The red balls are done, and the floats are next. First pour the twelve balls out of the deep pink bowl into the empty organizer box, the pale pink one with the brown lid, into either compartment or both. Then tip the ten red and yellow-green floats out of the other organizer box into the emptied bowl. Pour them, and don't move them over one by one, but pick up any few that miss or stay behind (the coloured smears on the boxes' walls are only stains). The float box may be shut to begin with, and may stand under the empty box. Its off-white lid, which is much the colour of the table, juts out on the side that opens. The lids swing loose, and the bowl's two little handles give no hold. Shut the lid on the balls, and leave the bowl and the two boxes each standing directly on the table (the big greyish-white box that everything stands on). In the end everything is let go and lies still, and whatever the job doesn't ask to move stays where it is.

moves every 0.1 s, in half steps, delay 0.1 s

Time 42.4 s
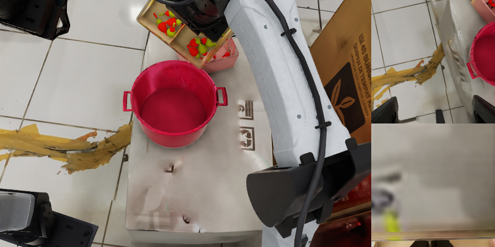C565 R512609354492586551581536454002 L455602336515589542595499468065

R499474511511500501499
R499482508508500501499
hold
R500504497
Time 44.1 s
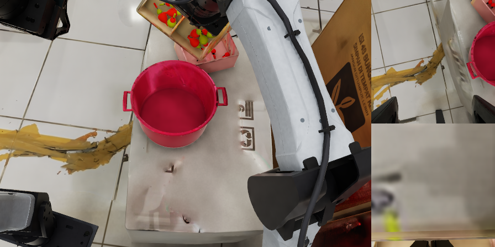C565 R512605356492582556581538456002 L455602336515589542595499468065

hold
R494502499503498498499
R488500497509496493499
R481506492519490482499
R478504492529486472499
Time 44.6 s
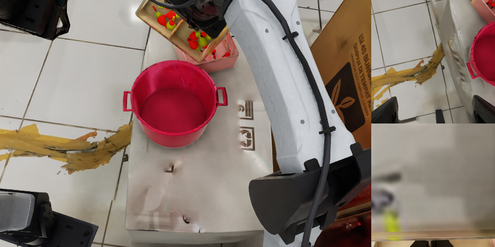C565 R512606355492582556582537457002 L455602336515589542595499468065

R481510495541484465499
R485514504549486462499
R493522508553490461499
R496522514557492463499
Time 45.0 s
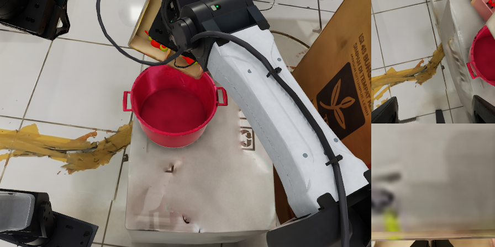C565 R507614347499576565592526471002 L455602336515589542595499468065

R499516518558496467499
R501508517559498471499
R502496519560502476499
R504492515560504479499
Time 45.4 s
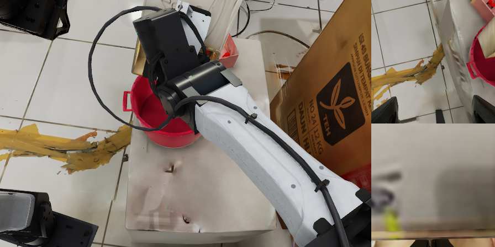C565 R506624344506561579598512482002 L455602336515589542595499468065

R504480512558504483499
R506474508557506485499
R504462505557506488499
R503456500559506491499
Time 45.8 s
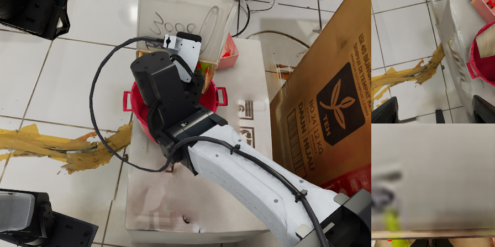C565 R506629342510545589599504487002 L455602336515589542595499468065

R499452498560506499499
R496450495559506504499
R493450495557504511499
R492460493554502514499
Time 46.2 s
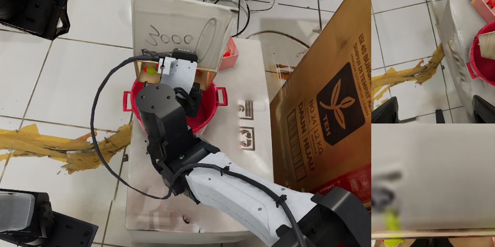C565 R506626339511519598599503488002 L455602336515589542595499468065

R493476491551500513499
R492484486548498513499
R493484488541498511499
R496480488535498508499
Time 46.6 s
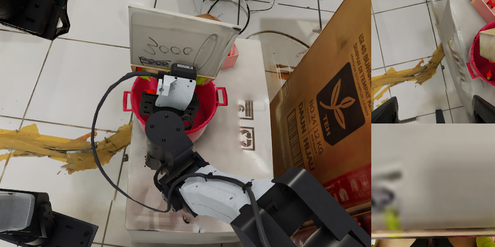C565 R505625337509498600599509491002 L455602336515589542595499468065

R499480493525500509499
R499488496515500506499
R502494522507500502499
R503496546
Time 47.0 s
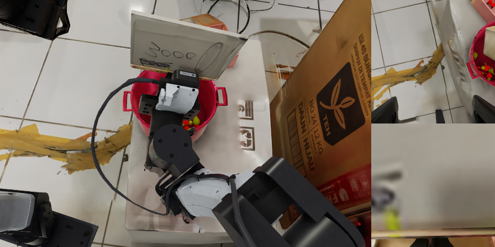C565 R505620335510486599599514492002 L455602336515589542595499468065

R497512522
R490530490
R487544480495496494499
R488540484495496494499
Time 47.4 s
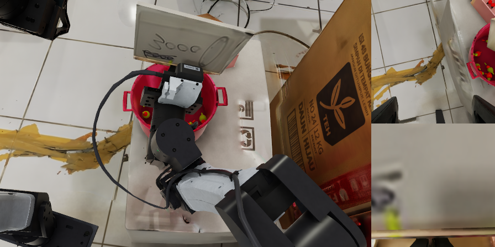C565 R506618336511484598598516492002 L455602336515589542595499468065

R494528499
R498526504
R498528504
R498528504
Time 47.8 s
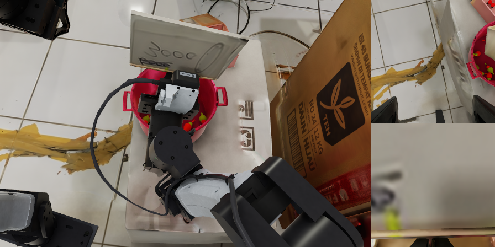C565 R505619335510483598599515493002 L455602336515589542595499468065

R498524504
R501514502
R501506502
hold
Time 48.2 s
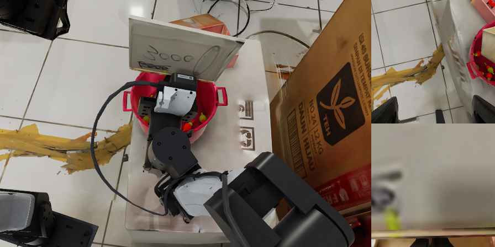C565 R504622335510485598599514492002 L455602336515589542595499468065

hold
hold
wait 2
R504488489499490496499
R510478480497482490499
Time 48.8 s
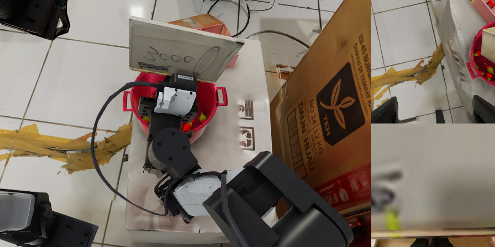C565 R504623335509485598599513493002 L455602336515589542595499468065

R521454458493466478499
R528422445494452469499
R526416433493442459499
R515436432490436449499
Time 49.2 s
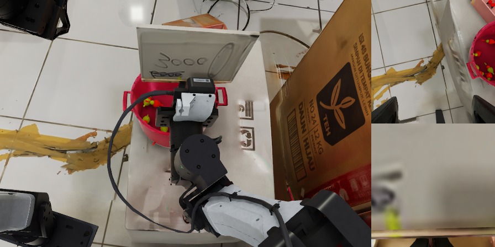C565 R511615329495487599600503506002 L455602336515589542595499468065

R502476432481434436499
R495508432474434429499
R493528429469436422499
R493526427471438421499
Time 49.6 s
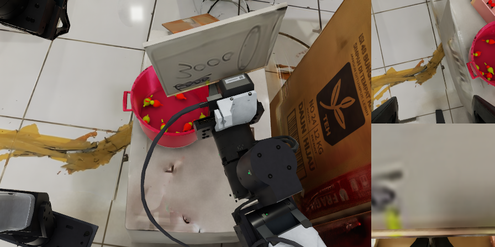C565 R519603319468492595593478529002 L455602336515589542595499468065

R495518422474440421499
R500516416478442420499
R503528414476446417499
R506540411474448416499
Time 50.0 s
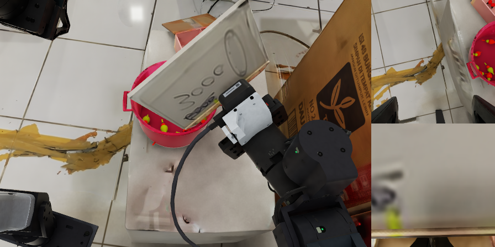C565 R522602311450517585570450551002 L455602336515589542595499468065

R508550410473452414499
R514558410473456414499
R517572415471462411499
R524578420469468409499
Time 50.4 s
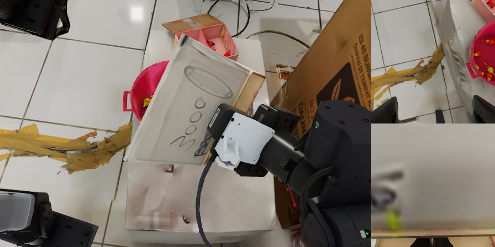C565 R523607302447547571532434567002 L455602336515589542595499468065

R525584425468474408499
R535586432470480407499
R541590439470484407499
R548590447468490408499
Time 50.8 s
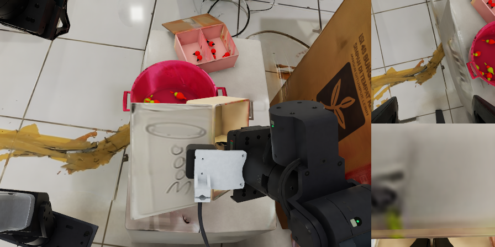C565 R523620293464576554491439579002 L455602336515589542595499468065

R548592454467492409499
R550594460467496409499
R550604466464496412499
R549614469463500414499
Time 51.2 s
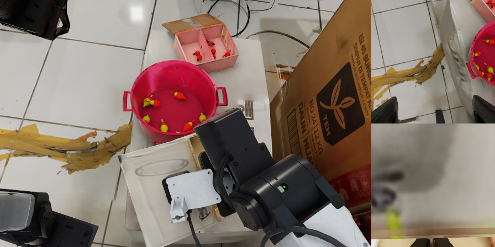C565 R524635288491592539464461585002 L455602336515589542595499468065

R547608476467502429499
R540592483477502445499
R532558495490502465499
R523538500498502478499
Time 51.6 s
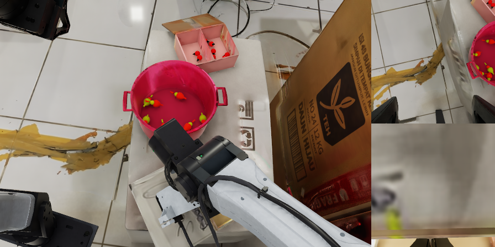C565 R527657286526594520452494588002 L455602336515589542595499468065

R519526498499502486499
R519526495499502488499
R521522488496502488499
R522516485496502488499
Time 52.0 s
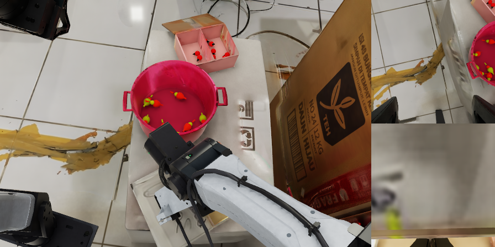C565 R526663288528593522452494587002 L455602336515589542595499468065

R523510484494502487499
R525510483493502488499
R525508480493502488499
R522508480493502488499
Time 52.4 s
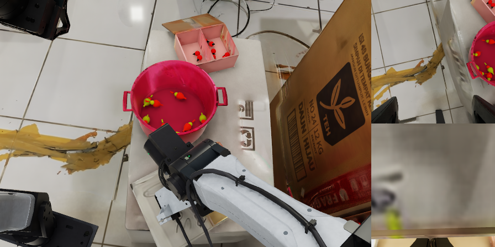C565 R527664288529593522452494587002 L455602336515589542595499468065

R522508480493502488499
R524508479493502488499
R524508479493502488499
R524508479493502488499
R517506486494502492535
R509504493496502495535
R506498495498500497522
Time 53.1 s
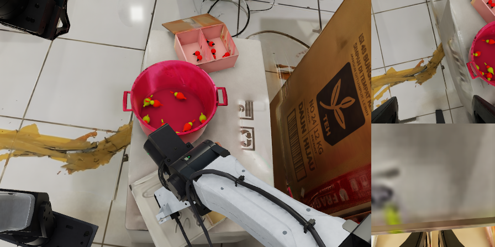C565 R526664289528593524452492587024 L455602336515589542595499468065

R505496491498500497500
R508488484493500495500
R510480480492500493500
R502454468491502492500
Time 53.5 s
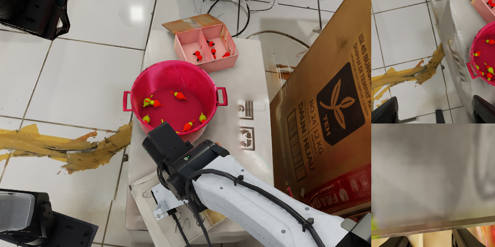C565 R524664291526593527452488587035 L455602336515589542595499468065

R493426459491502492500
R489416435496506485506
R496418411501512479506
R509446386508520468508
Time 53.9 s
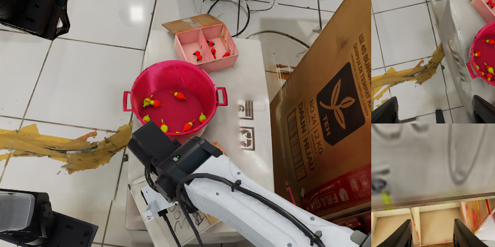C565 R518656288524593529450486586039 L455602336515589542595499468065

R522466376517528461505
R521484381532530460507
R519500391542532459505
R511518405554528462509
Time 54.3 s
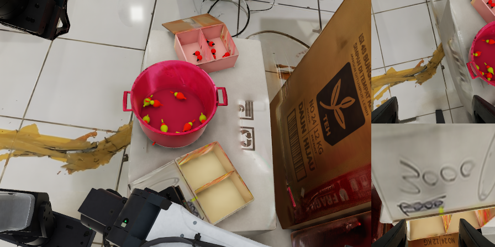C565 R511655270533587536451483586048 L455602336515589542595499468065

R503524414566524468506
R487532429580514483509
R468534444590506495507
R457534471596492516509
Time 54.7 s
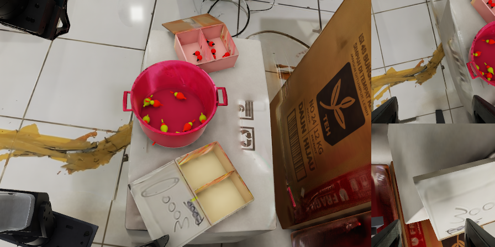C565 R506666254545570556451467581059 L455602336515589542595499468065

R451534490598480527506
R458524518591468538506
R456518535584458546500
R465500543566458542500
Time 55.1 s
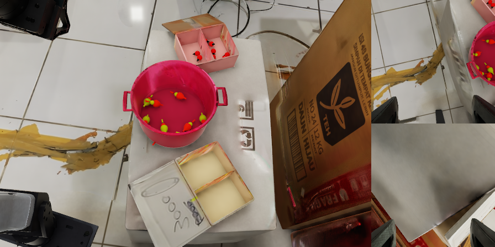C565 R499679250531545584451432554068 L455602336515589542595499468065

R474488541553462532500
R482474529535472518500
R485470517525480509500
R492468509519486498500
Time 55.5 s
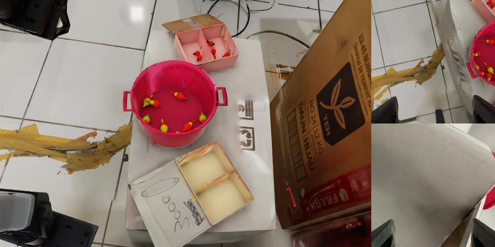C565 R496682254512530595461414532069 L455602336515589542595499468065

R498468507515488490500
R502470506513490487500
R505470506513492487500
R507472505512494486500
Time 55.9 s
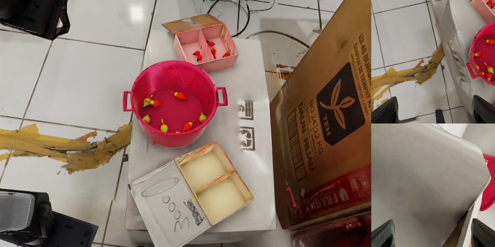C565 R494682255508528596464411529069 L455602336515589542595499468065

R509474505510496484500
R511480504508498484500
R511484504504500486500
R507490502503500490500
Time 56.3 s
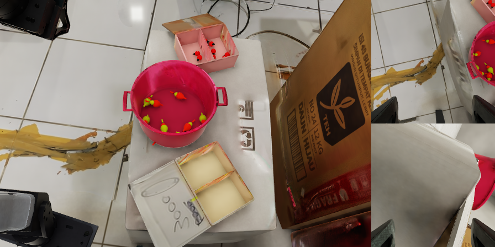C565 R494680255506524597461411524069 L455602336515589542595499468065

R506494501502500493500
R503498500
hold
hold
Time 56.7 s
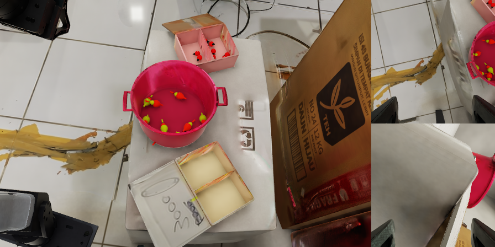C565 R495678255507522597457413523069 L455602336515589542595499468065

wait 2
R505498506
R510492513
R520486525498498501500
R523480535497498505500
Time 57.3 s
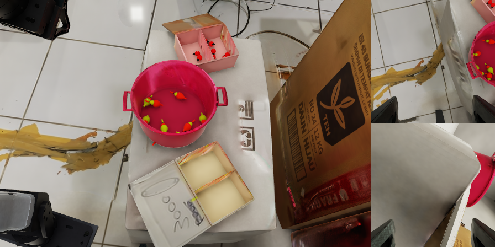C565 R497678256507521598455414522069 L455602336515589542595499468065

R518476539495498509500
R510478535494498512500
R501486527496496511500
R496490521497496510500
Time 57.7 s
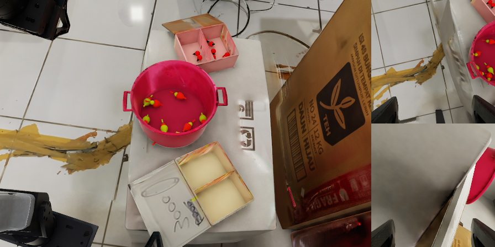C565 R503674262507521597453414522069 L455602336515589542595499468065

R489492511497498510500
R487492506497498510500
R482484499497500510500
R480474498497500510500
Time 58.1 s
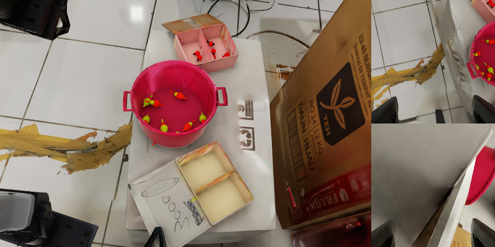C565 R504673264506521598453414522069 L455602336515589542595499468065

R478462497493504513500
R479454496491508517500
R483444495481514528496
R492442496473522534500
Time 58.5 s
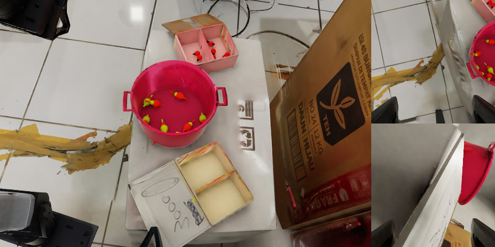C565 R501669263505523597457412523069 L455602336515589542595499468065

R506434498465530543486
R514430499459534548488
R526430500455534553485
R531430501455532556491
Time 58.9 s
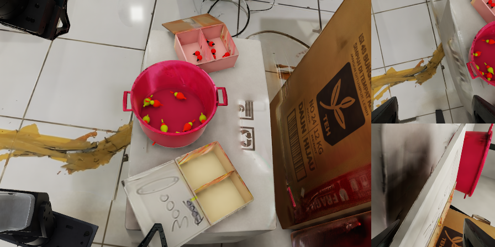C565 R500656263509540591486410540053 L455602336515589542595499468065

R541434506456528555491
R549442510458524553495
R555452515459520555500
R558460518461518554500
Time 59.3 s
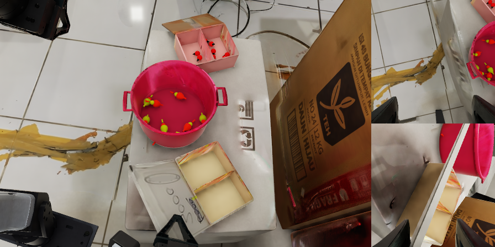C565 R507643266507559580522421557042 L455602336515589542595499468065

R556470520462516558500
R550478522463514560500
R538490519462512565500
R522494518465508568500
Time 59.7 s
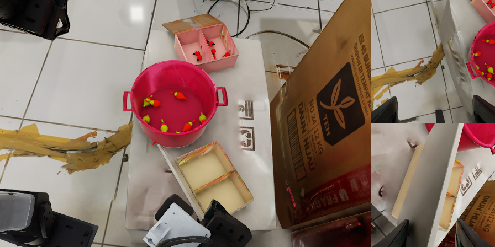C565 R520637271501571570549439562042 L455602336515589542595499468065

R502498516468502569500
R486498518470498569500
R477498523475492568506
R475496530480492569506
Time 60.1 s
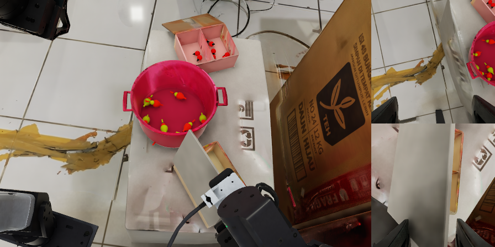C565 R534638274494583555576468557042 L455602336515589542595499468065

R476500537480492569512
R478506543479492570508
R481514548475494568516
R486514550475496565512
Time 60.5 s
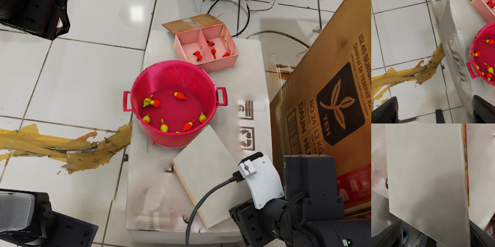C565 R540645277475591533589508544057 L455602336515589542595499468065

R487504546482494555510
R493490549489496544500
R504462540502494532500
R513440536513494523500
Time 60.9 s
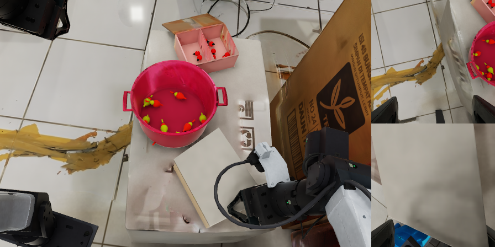C565 R542653279455589509586540533070 L455602336515589542595499468065

R517434528518494516500
R510438520520492512500
R500456516519492511500
R495468517519494511500
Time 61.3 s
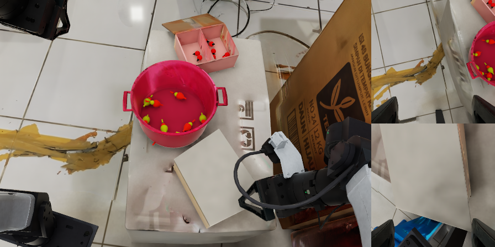C565 R546646281451587508584544532070 L455602336515589542595499468065

R493476521520496510500
R495478527522498508500
R495478529521498507500
R495478529521498507500
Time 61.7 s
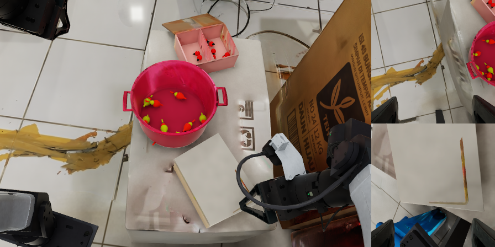C565 R545646279450586506583545533070 L455602336515589542595499468065

R497480528519498505500
R497484522517500505500
R500490516512500503500
R500494510508500501500
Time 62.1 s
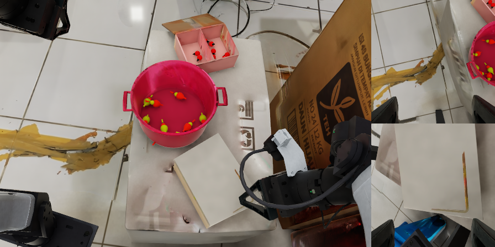C565 R545644282447584511581546536070 L455602336515589542595499468065

R502498506
hold
hold
hold
